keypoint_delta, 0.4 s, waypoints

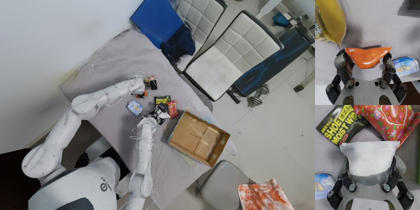R 6 1133 20, 33 89 32, 73 -2 -69, 108. L -131 1137 197, 0 100 0, 17 0 -99, 88. Camera 1146, -1 100 8, 100 1 0

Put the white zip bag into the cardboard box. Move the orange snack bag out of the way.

R501499500512500486484502513 L499500501498500520505500480
